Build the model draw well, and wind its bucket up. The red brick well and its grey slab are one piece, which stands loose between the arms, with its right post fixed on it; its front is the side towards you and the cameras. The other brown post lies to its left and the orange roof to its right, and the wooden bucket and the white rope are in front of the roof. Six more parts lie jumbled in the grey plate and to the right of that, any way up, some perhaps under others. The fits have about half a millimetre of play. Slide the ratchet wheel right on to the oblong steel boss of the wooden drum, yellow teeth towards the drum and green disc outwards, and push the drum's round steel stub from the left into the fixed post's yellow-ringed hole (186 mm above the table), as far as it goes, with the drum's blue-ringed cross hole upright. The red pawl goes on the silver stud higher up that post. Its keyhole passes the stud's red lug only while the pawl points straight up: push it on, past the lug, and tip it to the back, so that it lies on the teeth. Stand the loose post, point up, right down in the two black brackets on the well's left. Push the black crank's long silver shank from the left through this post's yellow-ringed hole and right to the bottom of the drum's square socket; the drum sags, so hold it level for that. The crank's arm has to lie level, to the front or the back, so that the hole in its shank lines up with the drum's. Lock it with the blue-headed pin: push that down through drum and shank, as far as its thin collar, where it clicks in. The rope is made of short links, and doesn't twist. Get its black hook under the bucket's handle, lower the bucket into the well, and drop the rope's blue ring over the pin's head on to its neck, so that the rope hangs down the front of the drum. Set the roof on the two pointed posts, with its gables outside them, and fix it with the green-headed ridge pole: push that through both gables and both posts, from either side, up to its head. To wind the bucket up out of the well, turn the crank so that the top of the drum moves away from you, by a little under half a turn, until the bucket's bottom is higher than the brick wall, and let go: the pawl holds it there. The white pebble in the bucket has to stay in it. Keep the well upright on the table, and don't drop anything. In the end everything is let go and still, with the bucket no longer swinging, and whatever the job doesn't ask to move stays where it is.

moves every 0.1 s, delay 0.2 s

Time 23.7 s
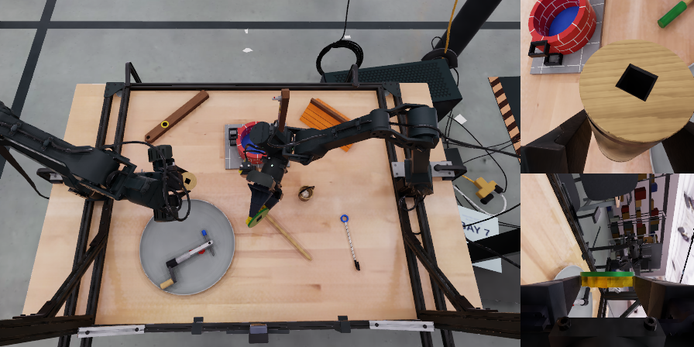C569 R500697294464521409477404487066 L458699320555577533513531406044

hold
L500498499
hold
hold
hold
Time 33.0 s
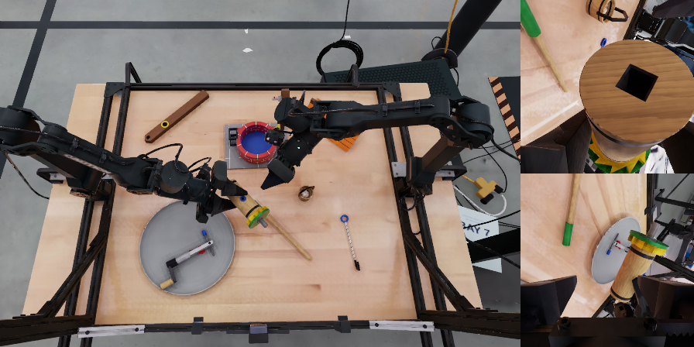C569 R511697323442572462471438427079 L494697308593537492537415536044

R549500535529497489500
R549498531526496488500
R547497527523495488500
R543496524519495488500
R535496519515496490500
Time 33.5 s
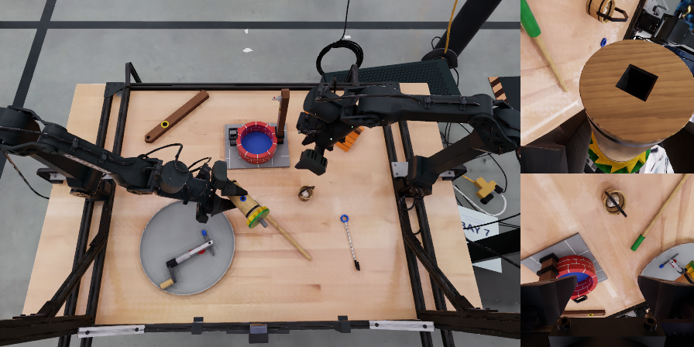C569 R534696340458591499469485406079 L494697308593537492537415536044

R526497513511497493500
R516498507507498496500
R507500503503499498500
R502500501
hold
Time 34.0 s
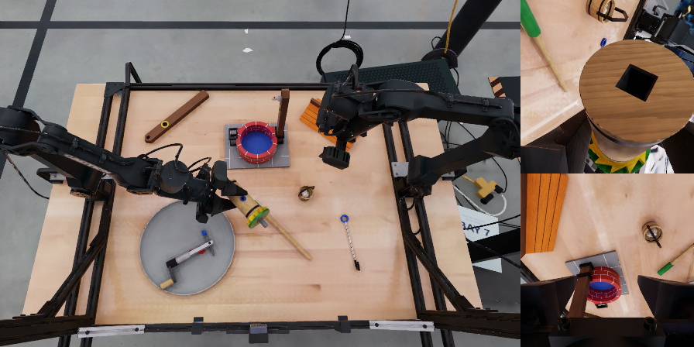C569 R546694346467594513473504404079 L494697308593537492537415536044

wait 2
R498498503502498500500
R495494509510495499500
R492488515519491499500
R488481521527488498500
R486474523531488498500
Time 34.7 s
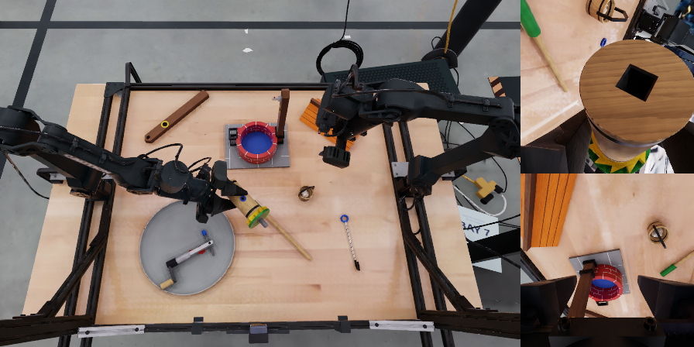C569 R544691349467592522480516403079 L494696308593537492537415536044

R486470521532489497500
R488469518529491496500
R491473513523493496500
R494483508514496497500
R497493503506498499500
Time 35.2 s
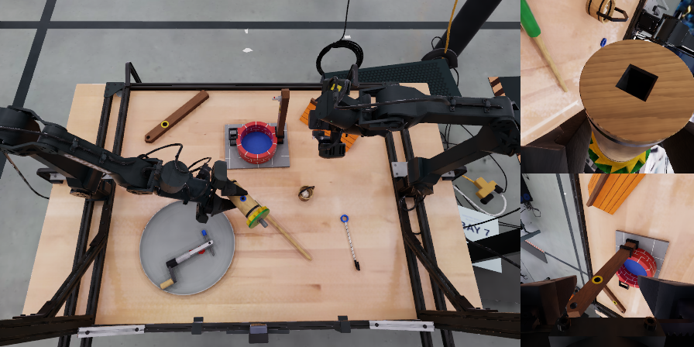C569 R538677359464573558499562421079 L494696308593537492537415536044

hold
hold
hold
hold
hold
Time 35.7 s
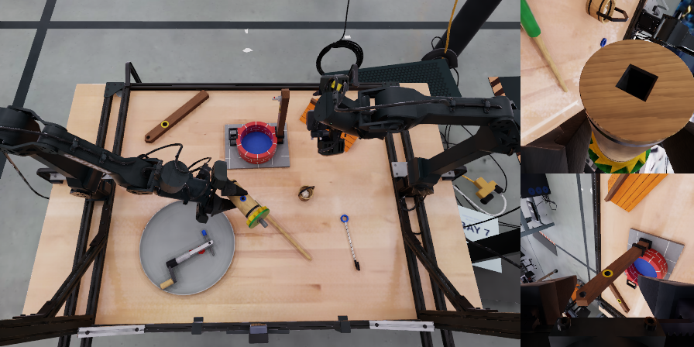C569 R537675359463571561501566424079 L494696308593537492537415536044

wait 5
L503499512500496500490
L510496545500483501490
L512492585502467501490
L504489612503456502490
L491486617503454501490
L482487600503460501490
L483491565502474501490
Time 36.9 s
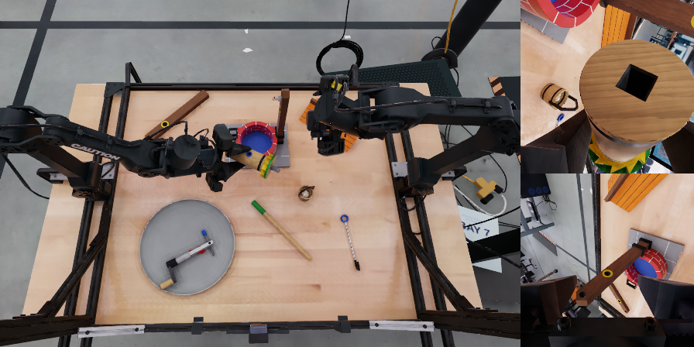C569 R537675359463571561501566424079 L496693343586538535519414546044

L492496526501490501490
L499500505
hold
hold
hold
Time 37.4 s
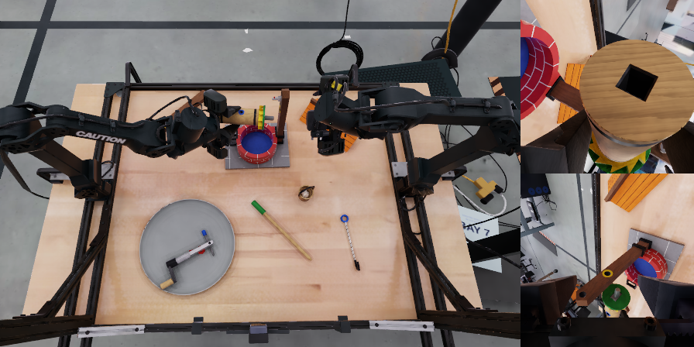C569 R537675359463571561501566424079 L491690366571537560505412548044

hold
L501500504500496500490
L503498512499490500490
L502496515498488500490
L500497510498493500490
L500499503
hold
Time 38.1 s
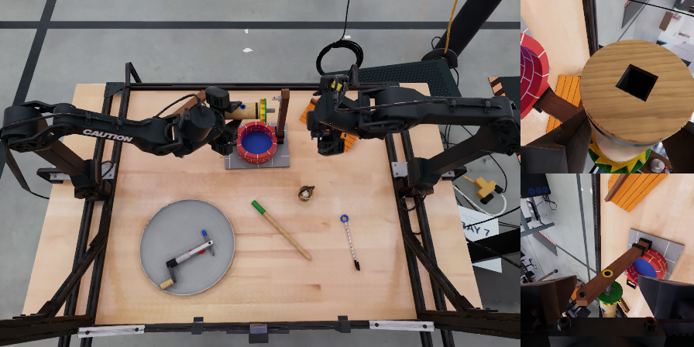C569 R537675359463571561501566424079 L491689370563538567500413549044

hold
hold
L502500500
L504500499
L506499499
L507499500
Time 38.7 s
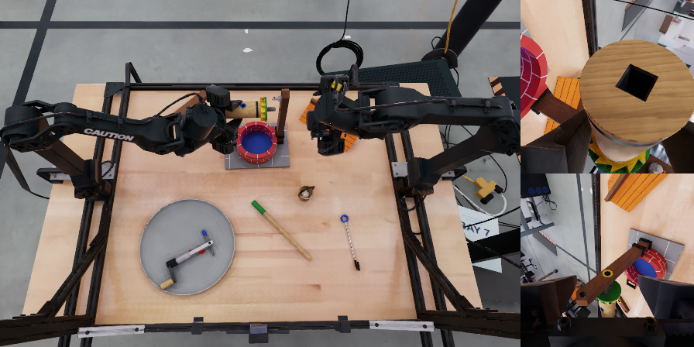C569 R537675359463571561501566424079 L492689370563539567500413550044

L505499500
L505499500
L506500500
L506500500
L504499500
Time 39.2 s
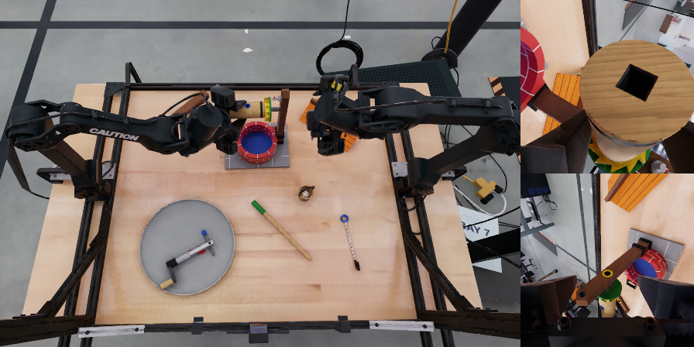C569 R537675359463571561501566424079 L495689370563539568500413550044

L503501500
L504500500
L505500500
L505500500
L503500500
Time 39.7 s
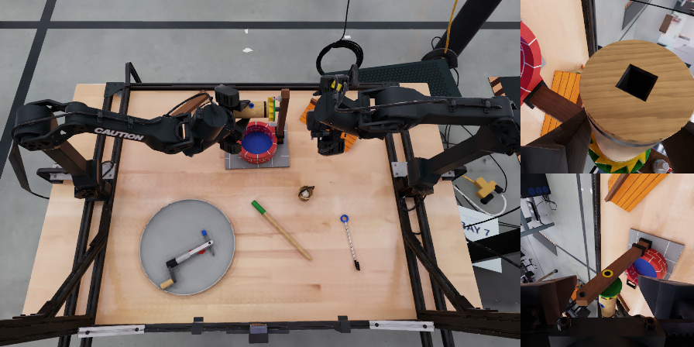C569 R537675359463571561501566424079 L497689370563539568500413549044

L503500500
L503500500
L504500500
L505500500
L503500500
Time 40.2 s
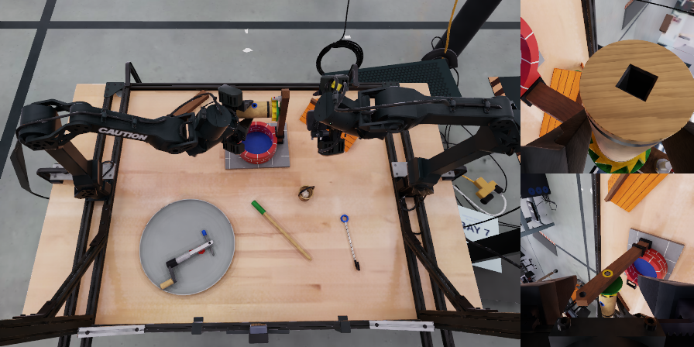C569 R537675359463571561501566424079 L499689370563539568500413549044

L503500500
L503501500
L502500500
hold
hold
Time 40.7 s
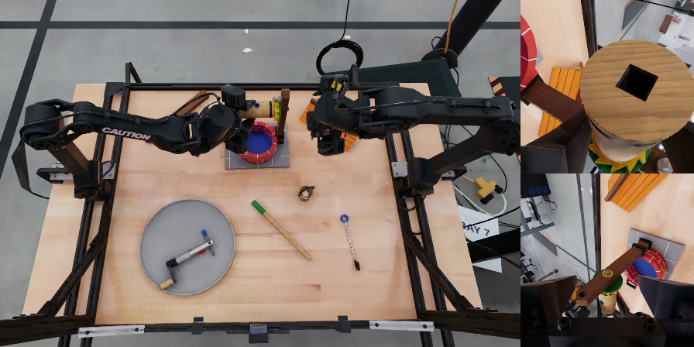C569 R537675359463571561501566424079 L501688370562539568500413549044

hold
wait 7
L501500500500501499519
L500500500500501499519
L499501500500500500517
L498502500
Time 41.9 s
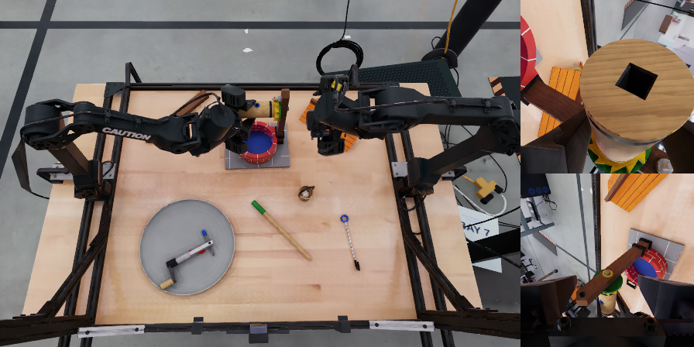C569 R537675359463571561501566424079 L501688370564537567499413549060

L498502500
L498502500
L499502500
hold
hold
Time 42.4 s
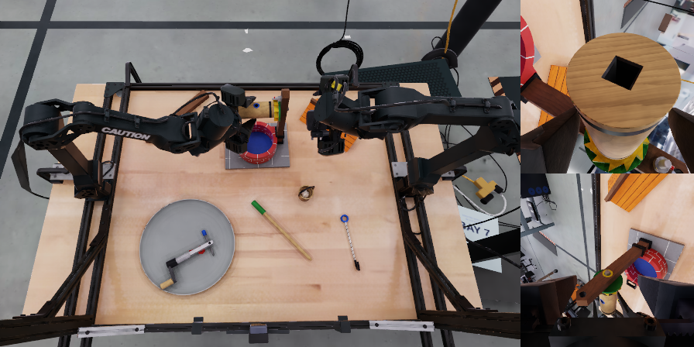C569 R537675359463571561501566424079 L501688370563538568499413549062

hold
L497499482502506505500
L490499451507516514500
L487499442509518516500
L491500468505510509500
L497500494501502502500
hold
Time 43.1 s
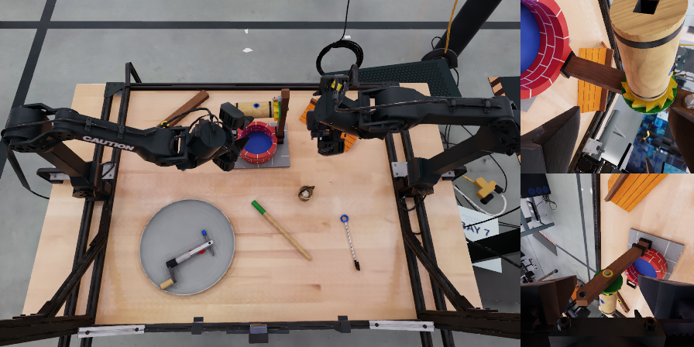C569 R537675359463571561501566424079 L498688354568543559522411541062

hold
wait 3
L501503492501504503500
L501511472503512509500
L498522444505523518500
L490531420508534525500
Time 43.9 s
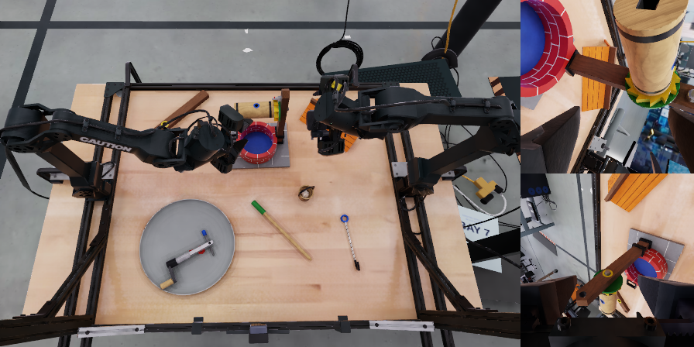C569 R537675359463571561501566424079 L497689351569545557526412539062

L478538404511543530500
L461541398514550531500
L443542399515554532500
L428539410516555531500
L419532425515553528500
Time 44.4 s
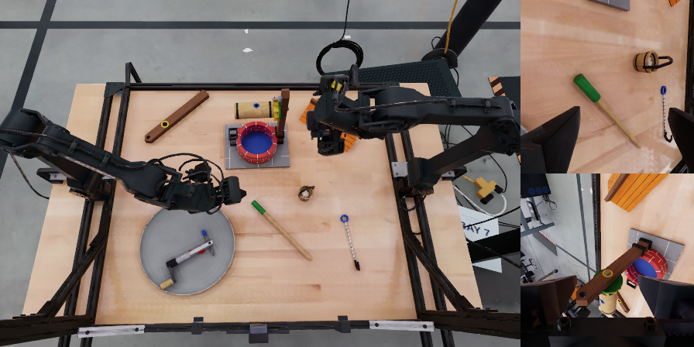C569 R537675359463571561501566424079 L483708302564576512576439479062

L418526443514549524500
L426519461511542520500
L441513476508532515500
L464507489505519509500
L486503496502507504500
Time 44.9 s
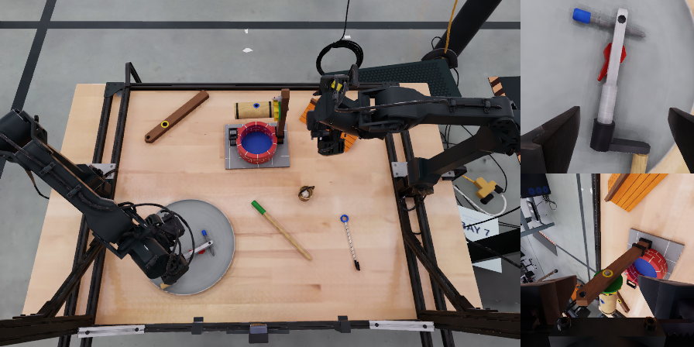C569 R537675359463571561501566424079 L446720275528596492549478416062

L497500500
hold
hold
hold
hold
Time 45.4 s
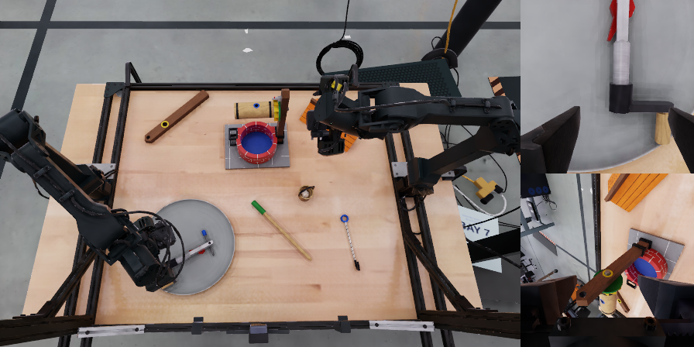C569 R537675359463571561501566424079 L443721274524597492545481413062

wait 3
L501502500500500500480
L501504499500500500480
L502508499501500500488
L502510499
L502508500
L501507500
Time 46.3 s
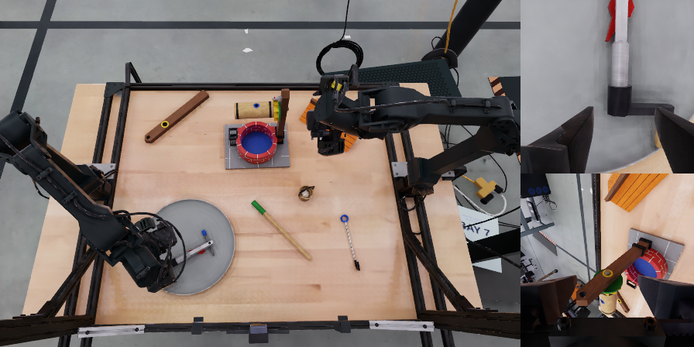C569 R537675359463571561501566424079 L443722273525597492545482413043

L502508499
L502508500
L501506500
L501505500
L501506500
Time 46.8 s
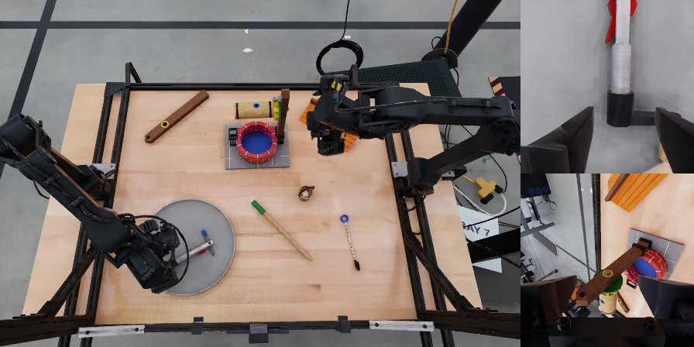C569 R537675359463571561501566424079 L444726273525597492545482413043

L501506500
L501506500
L501506500
L501504500
L500504501
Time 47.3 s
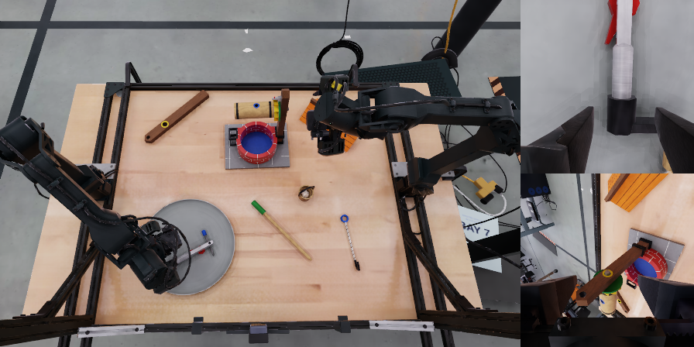C569 R537675359463571561501566424079 L445729273525597492545482413043

L500505500
L501505500
L501505500
L501506500
L501504500
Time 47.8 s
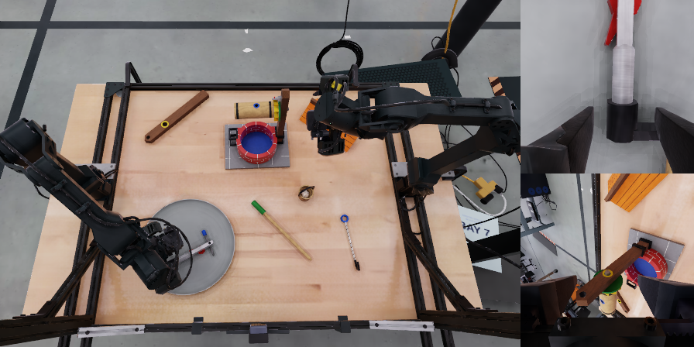C569 R537675359463571561501566424079 L445730273525597493545482413043

L501504501
L501504500
L500504500
L499502500500500500460
L499501501500500500460
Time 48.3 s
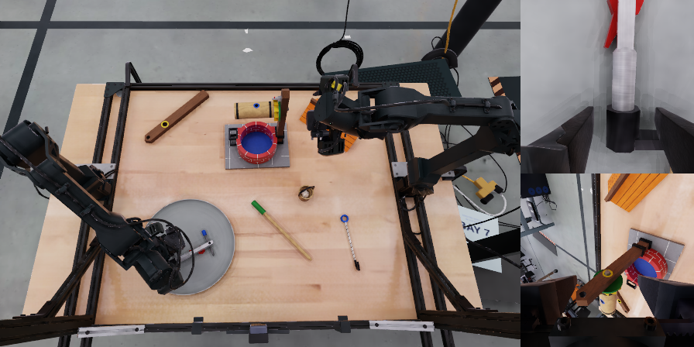C569 R537675359463571561501566424079 L446732273525597493545482413043

L500501501500500500471
L500500501500500500479
L500500500500500500479
L500501500500500500479
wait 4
L500499501
L502498506501502500490
L505495512502504499490
L507491518502506499490
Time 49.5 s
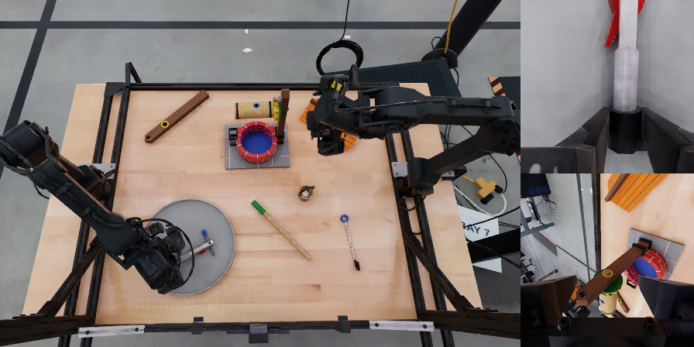C569 R537675359463571561501566424079 L446732273525597493545482413022

L508489523502508498490
L508488528503510498490
L507487532503511498490
L506486534503511498490
L504486535504511498490
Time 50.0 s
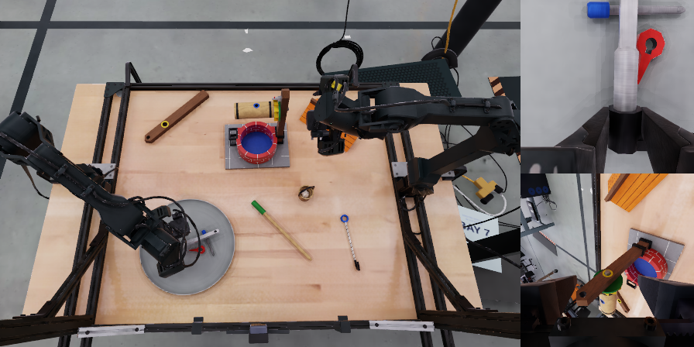C569 R537675359463571561501566424079 L449727286526596494531485406022

L502486535504512497490
L500487536504513497490
L498488535504512497490
L496489532505512497490
L494490529505511497490
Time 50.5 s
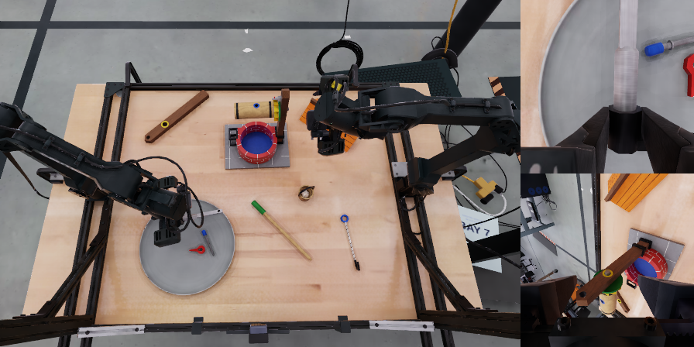C569 R537675359463571561501566424079 L450721304527596493510490401022

L493492526504510497490
L494493521503509497490
L495494517503507498490
L496495512503506498490
L498497507501503499490
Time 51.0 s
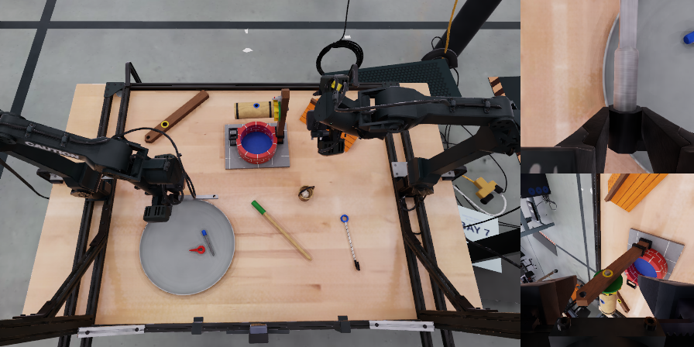C569 R537675359463571561501566424079 L446717316530595495494497400022

L499499502
hold
hold
hold
hold
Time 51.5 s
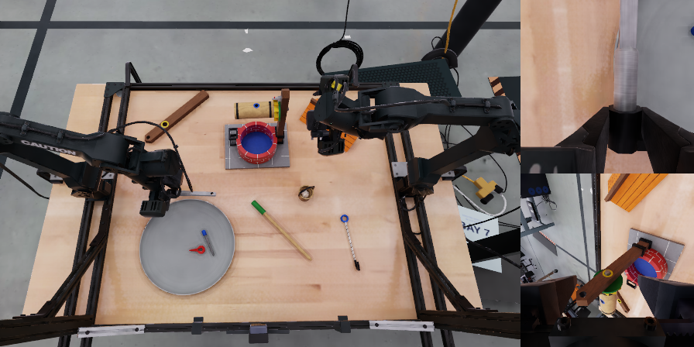C569 R537675359463571561501566424079 L445717318531595495491497400022

hold
L501502505501501500490
L503509515503502502490
L503519528505503506490
L500526536505505509490
L497527538504506509490
L495524533502505508490
L496516521501503505490
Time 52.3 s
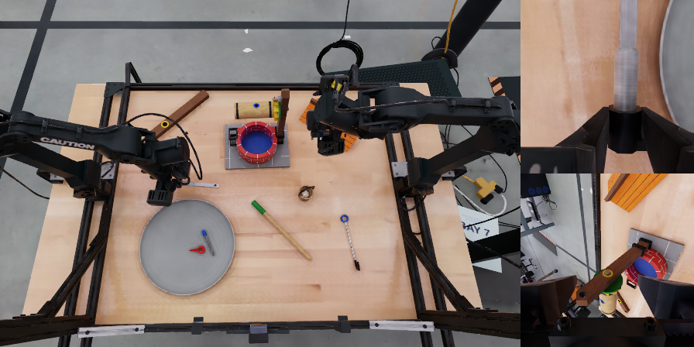C569 R537675359463571561501566424079 L446724329522597499486502401022

L498507508
L499502501
hold
hold
hold
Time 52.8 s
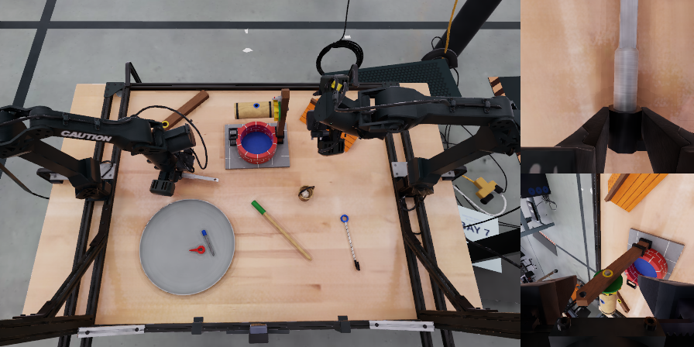C569 R537675359463571561501566424079 L444730336517599499482502402022

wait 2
L499502500
L500504500
L500505500
L500505500
L500505499
L500505499
L500503500
L500503500500501499490
